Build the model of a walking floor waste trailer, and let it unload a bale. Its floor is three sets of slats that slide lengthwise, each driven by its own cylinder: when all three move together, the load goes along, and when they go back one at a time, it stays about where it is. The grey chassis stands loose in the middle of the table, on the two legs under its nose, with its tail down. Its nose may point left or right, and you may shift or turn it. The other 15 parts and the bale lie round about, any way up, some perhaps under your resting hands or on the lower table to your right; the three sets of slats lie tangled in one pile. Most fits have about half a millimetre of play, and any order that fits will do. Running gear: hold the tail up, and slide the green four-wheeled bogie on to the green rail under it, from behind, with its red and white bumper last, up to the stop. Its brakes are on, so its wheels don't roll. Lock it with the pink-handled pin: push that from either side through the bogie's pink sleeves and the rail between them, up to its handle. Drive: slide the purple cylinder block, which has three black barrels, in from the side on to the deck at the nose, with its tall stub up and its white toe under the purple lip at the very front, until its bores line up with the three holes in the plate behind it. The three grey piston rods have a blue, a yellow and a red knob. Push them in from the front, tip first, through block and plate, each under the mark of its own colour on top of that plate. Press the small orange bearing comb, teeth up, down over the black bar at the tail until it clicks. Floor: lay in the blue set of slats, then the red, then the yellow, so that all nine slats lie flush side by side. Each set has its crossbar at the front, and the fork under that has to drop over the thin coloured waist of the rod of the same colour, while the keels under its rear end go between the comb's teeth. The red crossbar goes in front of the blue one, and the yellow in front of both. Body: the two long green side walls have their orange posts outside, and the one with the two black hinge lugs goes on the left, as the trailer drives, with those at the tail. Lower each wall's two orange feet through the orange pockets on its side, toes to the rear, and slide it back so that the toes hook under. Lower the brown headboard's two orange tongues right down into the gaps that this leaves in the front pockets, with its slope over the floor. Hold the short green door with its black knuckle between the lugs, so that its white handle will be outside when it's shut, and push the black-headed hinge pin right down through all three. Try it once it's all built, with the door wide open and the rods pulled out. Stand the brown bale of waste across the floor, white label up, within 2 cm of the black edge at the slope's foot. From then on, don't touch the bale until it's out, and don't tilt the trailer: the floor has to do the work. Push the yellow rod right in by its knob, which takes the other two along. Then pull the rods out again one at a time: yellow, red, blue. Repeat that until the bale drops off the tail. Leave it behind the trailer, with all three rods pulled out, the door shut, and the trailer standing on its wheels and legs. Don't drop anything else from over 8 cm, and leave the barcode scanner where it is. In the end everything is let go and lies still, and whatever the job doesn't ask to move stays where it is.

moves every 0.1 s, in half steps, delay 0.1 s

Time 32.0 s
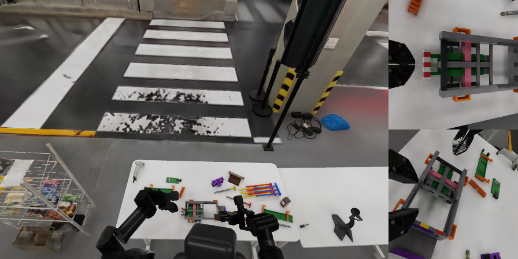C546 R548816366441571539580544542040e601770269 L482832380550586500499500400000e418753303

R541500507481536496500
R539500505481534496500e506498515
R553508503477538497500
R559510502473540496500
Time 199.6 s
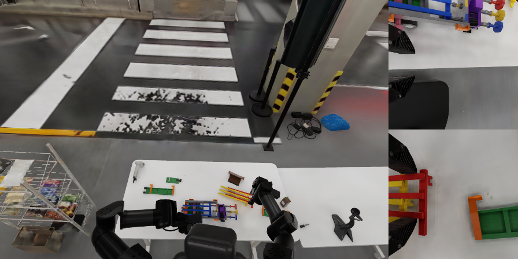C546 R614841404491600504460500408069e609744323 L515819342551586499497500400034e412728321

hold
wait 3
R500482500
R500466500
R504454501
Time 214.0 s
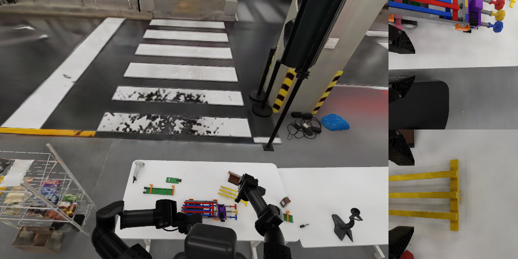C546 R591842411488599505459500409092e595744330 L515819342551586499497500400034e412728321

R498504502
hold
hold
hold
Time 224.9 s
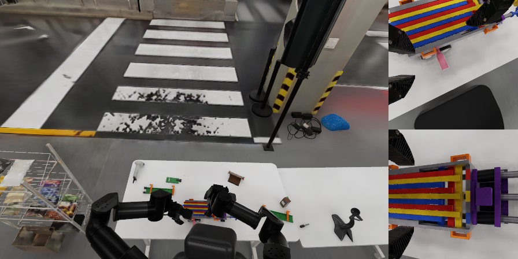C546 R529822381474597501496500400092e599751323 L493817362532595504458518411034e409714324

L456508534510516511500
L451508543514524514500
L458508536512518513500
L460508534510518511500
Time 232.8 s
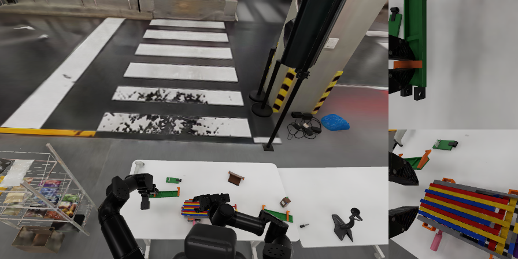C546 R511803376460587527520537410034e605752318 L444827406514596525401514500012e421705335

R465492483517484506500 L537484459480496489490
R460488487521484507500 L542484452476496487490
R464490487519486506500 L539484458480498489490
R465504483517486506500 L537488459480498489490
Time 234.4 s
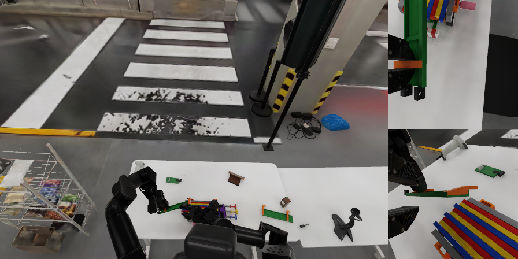C546 R492807370440568542536569437034e606758309 L465825380534593488407532483012e427709339

R496510499 L505504493
R495506497 L502502498
R496500499
R496498501
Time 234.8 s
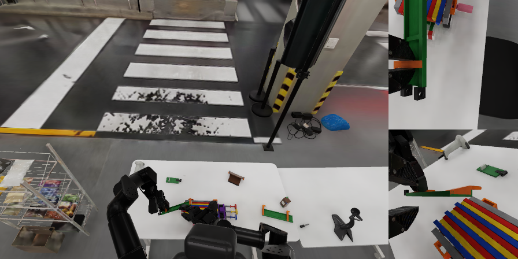C546 R491809369440568542536570439034e606758309 L466826379535593486407532482012e429710339

hold
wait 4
R485512510
R476522517
R474522516
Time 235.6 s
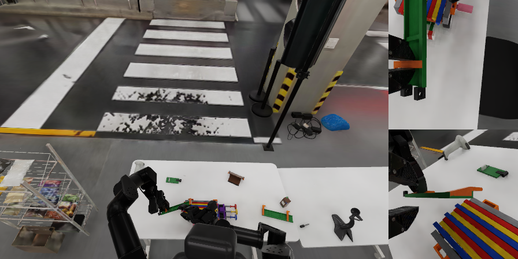C546 R489810371439567542536571439034e604759310 L466826379535593486407532482012e429710339

R482520513
R483516510
R489514510
R493508505
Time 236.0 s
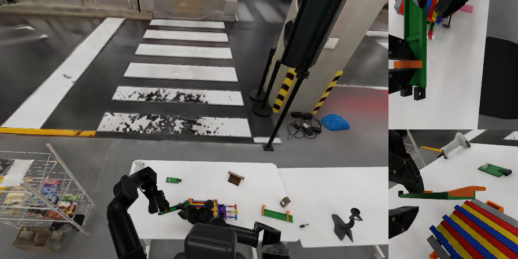C546 R485814373440568542536570439034e599760311 L466826379535593486407532482012e429710339

R495508505
R490508503
R491510505
R491510505
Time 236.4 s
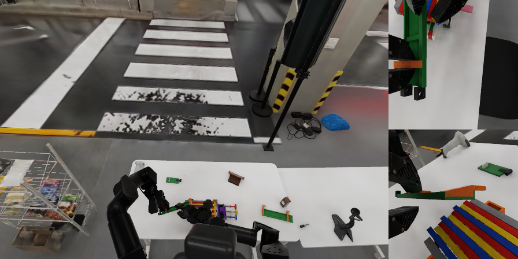C546 R484816374440568542536571439034e598760312 L466826379535593486407532482012e429710339

R495508505
R496502503
hold
hold
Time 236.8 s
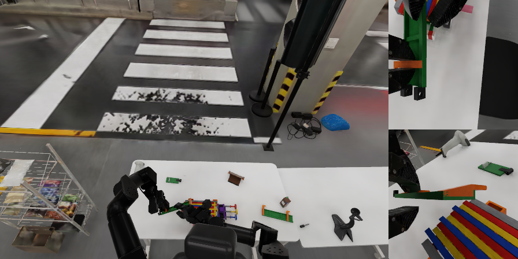C546 R483817375440568542536570439034e596760312 L466826379535593486407532482012e429710339

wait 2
R500500498500500500467
R500500500500500500467
R500500500500500500476
R500500500500500500492
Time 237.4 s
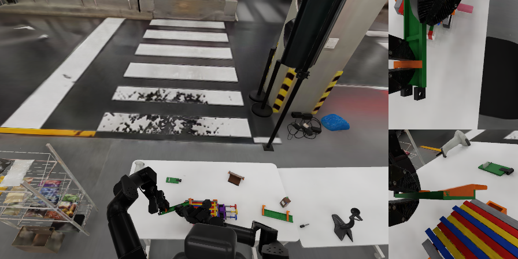C546 R483817375440568542536570439009e596760312 L466826379535593486407532482012e429710339

R500500500500500500492
R500500500500500500492
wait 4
L500500500500500500515
L500500500500500500515
L500500500500500500514
L500500498500500500506
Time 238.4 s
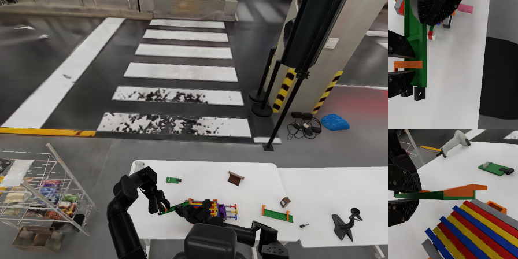C546 R483817375440568542536570439009e596760312 L466826379535592486407533482023e428710339

L490478503
L483456506
L479442509
L483442506
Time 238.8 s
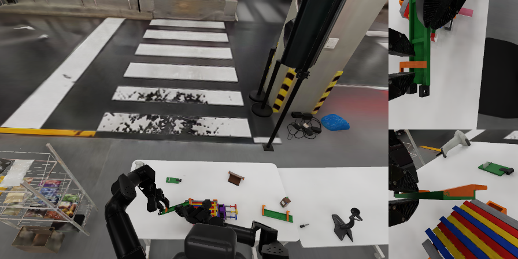C546 R483817375440568542536570439009e597760312 L464820380535592486407533482026e426706338

R523476509486506504492 L488430504
R547454520473512508492 L494418501
R564442540471516510492 L498446500
R562446540471514512492 L500482500
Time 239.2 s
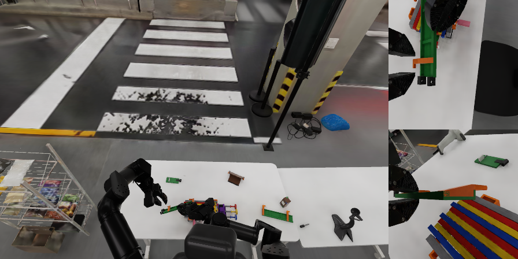C546 R488812376439571535531562428009e600759312 L462806381535592486407533482026e422698336

R540466527483510506492 L499502494
R542474527483510506492 L499502496
R549478520473510508492
R568474537469516508492e510504486
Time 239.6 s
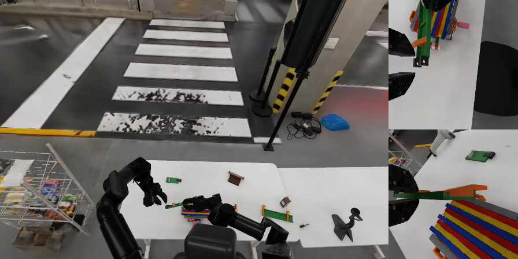C546 R497806380437573526523549416009e605756313 L462805380535592486407533482026e422697336

R566476539469516510492e500512484
R563478534467516513492
R565480534467516511492
R568484537469516508492e486508498
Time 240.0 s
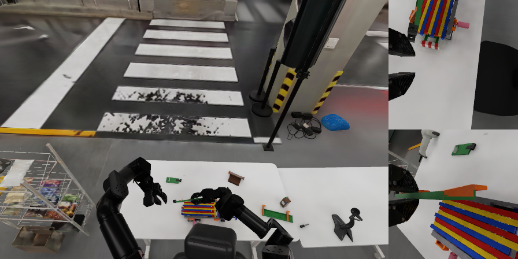C546 R509802385434574514511529405009e606757311 L462805380535592486407533482026e422697336

R568492537469516508492e475514497
R537498521481512507492
R533508520484510504492
R530514514481508507492e476512499
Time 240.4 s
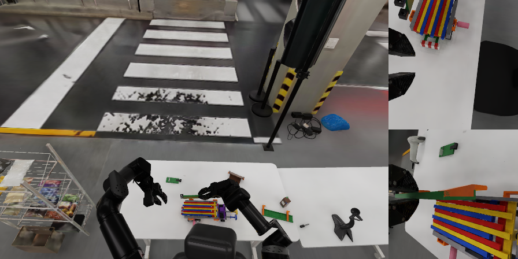C546 R519801390432573507502512401009e603758311 L462805380535592486407533482026e422697336

R537516521482508504492e470514500
R524512515487506506492
R515516508494504503492
R507516505
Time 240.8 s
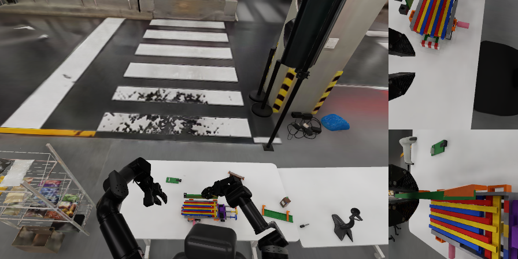C546 R525804393430571502498501400009e599759312 L462805380535592486407533482026e422697336

R502516500
R502516500e485510494
R500516500e483510494
R500516500
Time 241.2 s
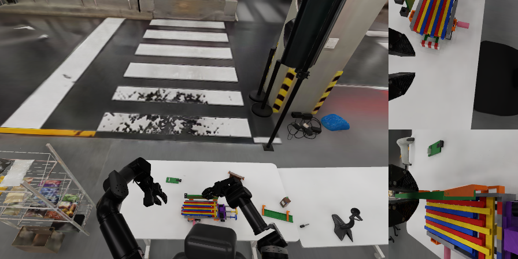C546 R525807393430571502498501400009e598760311 L462805380535592486407533482026e422697336

R504516501498502500492
R502510502
hold
hold
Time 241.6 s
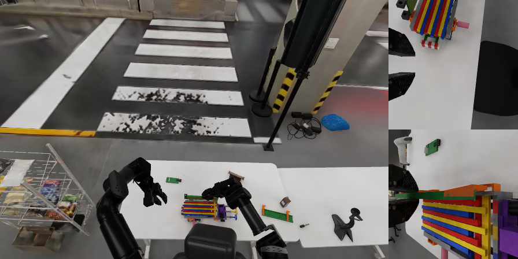C546 R525810393430571502497500400009e597761311 L462805380535592486407533482026e422697336

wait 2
R500506500
R500512498498498500492
R500510498
R500508498
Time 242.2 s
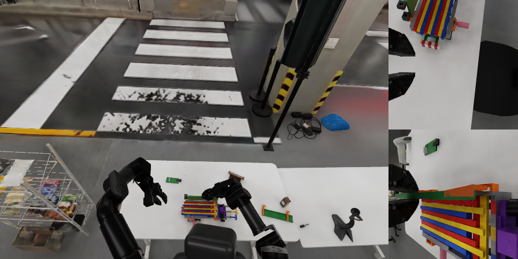C546 R526811393429571502497500400009e597761311 L462805380535592486407533482026e422697336

R498510500
R498512498
R498514498
R500514500
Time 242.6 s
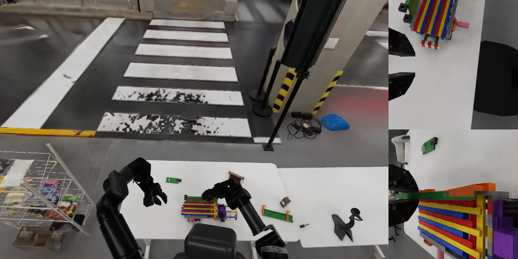C546 R525813393429571501498499400009e596761311 L462805380535592486407533482026e422697336

R500514500
R500512500
R500514500
R500512500
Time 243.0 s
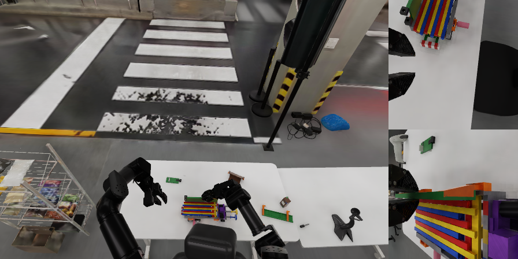C546 R525816393429571501498499400009e596761311 L462805380535592486407533482026e422697336

R500508500
R500502500
hold
hold
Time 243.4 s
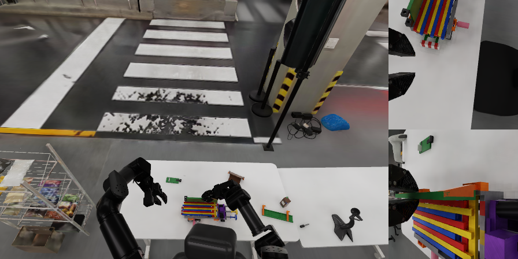C546 R525817393429571501498499400009e595761311 L462805380535592486407533482026e422697336

R500506500
R500510500
R500508500
hold
R494504499
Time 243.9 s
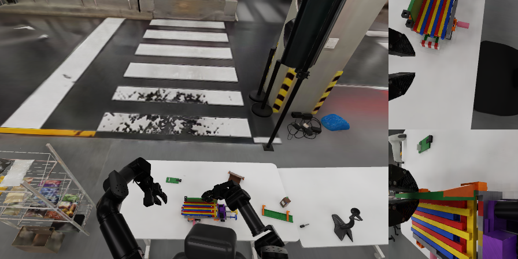C546 R525818393429571501498499400009e595761311 L462805380535592486407533482026e422697336

R488504500
R488504500
R488504500
R488504500
